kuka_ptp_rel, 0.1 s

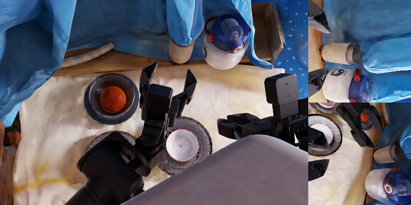R joints 29 -65 3 -147 -94 28 -49, 314 -189 155, 56 23 -80, 11 -97 -20, 22. L joints -18 19 -58 -99 31 15 31, 486 -111 136, 83 -47 -29, -49 -87 0, 75. Camera 139 28 887, 33 -9 -94, -26 -97 0

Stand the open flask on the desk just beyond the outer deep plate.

R: GRIP(22.3)
L: PTP_REL {A1 -0.11, A2 -0.33, A3 -0.31, A4 0.89, A5 -0.80, A6 -0.99, A7 -0.28}
